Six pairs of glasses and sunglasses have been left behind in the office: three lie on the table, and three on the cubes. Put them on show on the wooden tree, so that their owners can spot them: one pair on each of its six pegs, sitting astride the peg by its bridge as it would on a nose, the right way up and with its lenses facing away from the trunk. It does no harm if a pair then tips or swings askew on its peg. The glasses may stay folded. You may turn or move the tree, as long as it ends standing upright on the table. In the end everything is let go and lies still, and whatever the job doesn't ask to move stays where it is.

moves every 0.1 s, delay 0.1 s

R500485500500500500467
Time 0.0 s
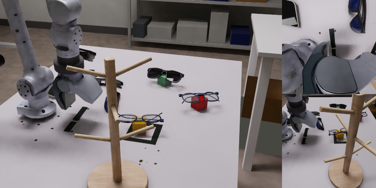C529 R449637487496599510592508462102

R500470500500500500467
R504460499504506497479
R504457500509511495500
R503474497506508496500
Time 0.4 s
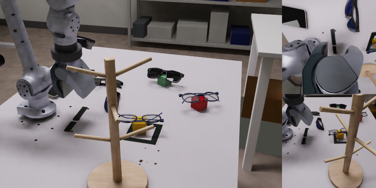C529 R449622488498598518590509457070

R502493496501504498500
hold
hold
hold
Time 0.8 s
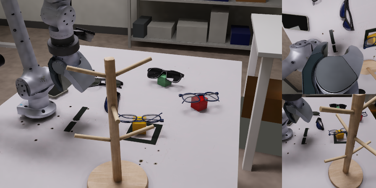C529 R449621487500598519589508454070

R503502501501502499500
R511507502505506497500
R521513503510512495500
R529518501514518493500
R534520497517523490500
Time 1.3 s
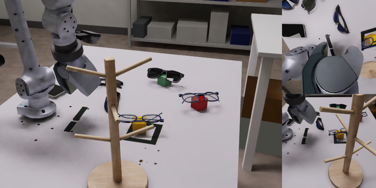C529 R458625489513594530581508442070

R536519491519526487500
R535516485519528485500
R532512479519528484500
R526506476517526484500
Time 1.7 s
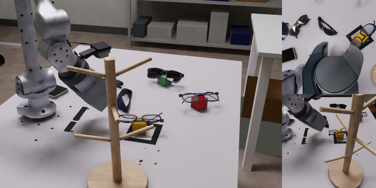C529 R474631483548577543556511418070

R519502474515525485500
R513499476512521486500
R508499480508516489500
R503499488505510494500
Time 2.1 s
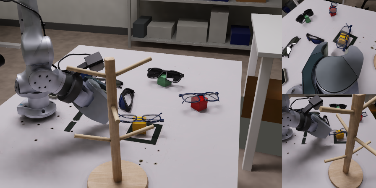C529 R481630473574557536533516407070

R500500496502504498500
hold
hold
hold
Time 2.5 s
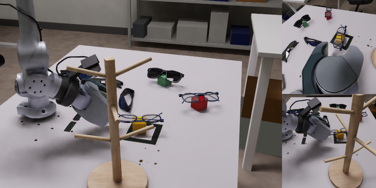C529 R481630472576555534530517406070

hold
R503503499
R511509498
R517512500
R514509504
R507504504
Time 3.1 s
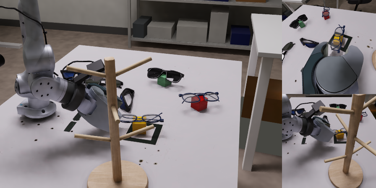C529 R486634471577555533529517406070

R502501503
hold
hold
hold
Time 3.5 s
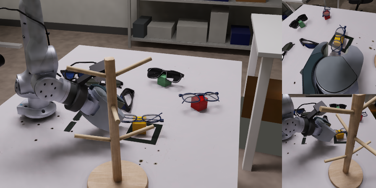C529 R487634472576555534530517406070

hold
R503503500
R511509499
R516512500
R513510502
R506505503
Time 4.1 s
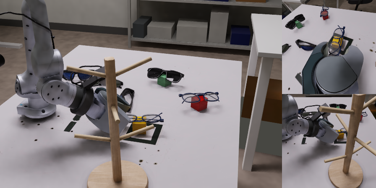C529 R492638471577555534529517406070

R501502502
hold
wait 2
R500501499500500500492
R501501498501500500492
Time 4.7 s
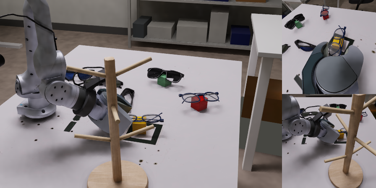C529 R492638472576555534530517406067

R501500497500500500484
R501500496500500499484
R501500498500500499484
R500500499500500500485
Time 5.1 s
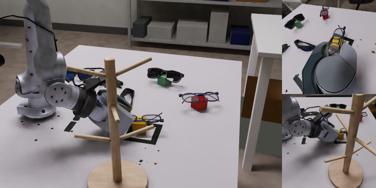C529 R492639471577554535530517406048

R500500499500500500488
R500500499500500500492
R500499499500500500492
R500495499500500500492
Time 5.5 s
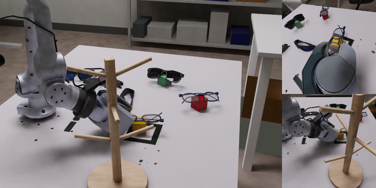C529 R492639471576554535530518406048

R500491499
R501482499
R501476499
R501466499
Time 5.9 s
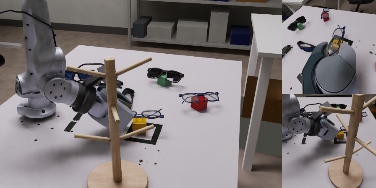C529 R492632471576554535530518406048

R501459499
R501473498
R501491498
hold
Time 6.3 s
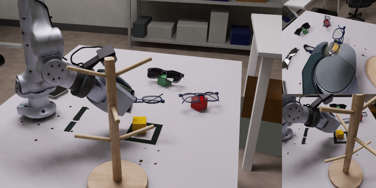C529 R492622471576554535530518406048

hold
R502491495495500496490
R505469483483499487490
R506442473468498478490
R503423471457498475490
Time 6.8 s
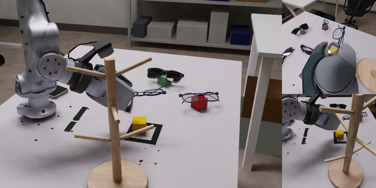C529 R494610465585547524533489406048

R497418479454498476490
R493428490459498481490
R493453497473500488490
R496481499489500495490
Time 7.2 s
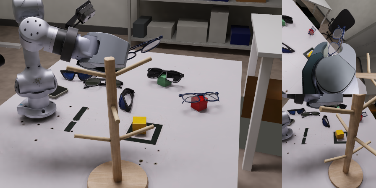C529 R493582459595530505524433430048

R499497500
hold
hold
hold
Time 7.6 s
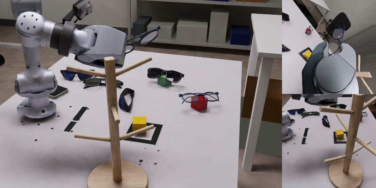C529 R492581459596529504524431431048

hold
R499495489497503500490
R494482460487510499490
R483462426474518498490
R467443403464526499490
R448427396459531501490
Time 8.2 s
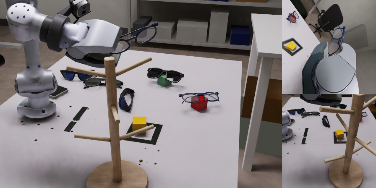C529 R486567433593524472509411455048

R433417406459532503490
R428418425463530504490
R436431449471525504490
R457457473482516503490
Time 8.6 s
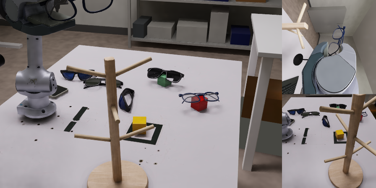C529 R460535402572501430505400504047

R482483491493506502490
R495497498
hold
hold
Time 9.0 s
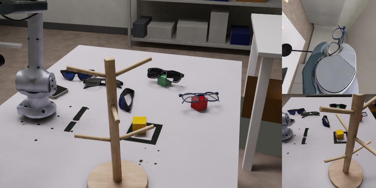C529 R455530399568498426508401510047

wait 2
R503506495501499501490
R511522483502496504490
R523544469503492507490
R535565462505488509490
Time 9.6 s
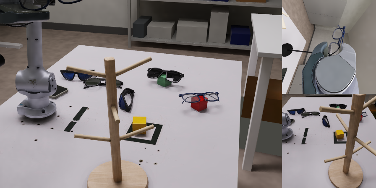C529 R459539392572503430513401510047

R544581464506485510490
R550586472506484510490
R549584481506485510490
R542569491504487508490
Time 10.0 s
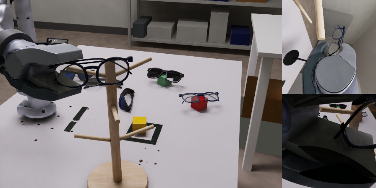C529 R477572380583519447527404507047

R527543498502492504490
R512518501501497502490
R503504501
hold
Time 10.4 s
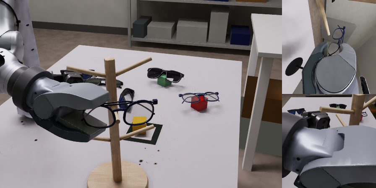C529 R484583379585524453530405507047

hold
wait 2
R500503504
R497510514
R495519525501499499490
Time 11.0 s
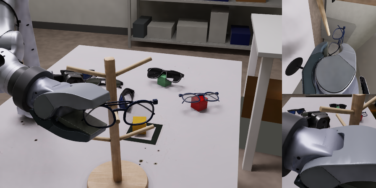C529 R483584381585523453530405508047

R493522532
R493520531
R495513522
R497506510
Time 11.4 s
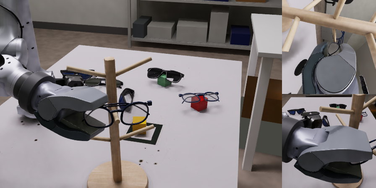C529 R481592393586523454530405507047

R499501502
hold
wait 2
R500501501
R500502501
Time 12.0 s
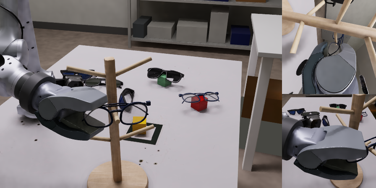C529 R481592393586523454530405507047

R499503501
R499504501
R500504500
R500504500
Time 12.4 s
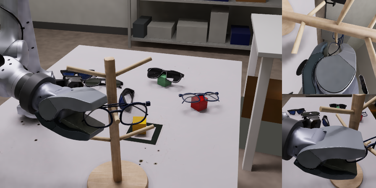C529 R481593394586523454529405508047

R500504501
R500504501
R500505501
R500505501
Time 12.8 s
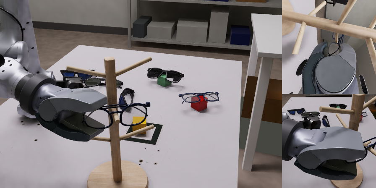C529 R481593394586522454529405508047

R500500500500500500490
hold
hold
hold
R500502500500500500520
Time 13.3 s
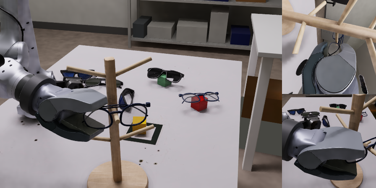C529 R481593394586522454529405509047

R499503500500500500520
R499503500500500500514
R499503500
R499503500
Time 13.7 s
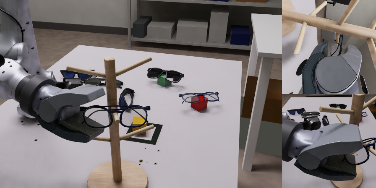C529 R481594394586522454529405509066

R499503500
R499502499
hold
hold
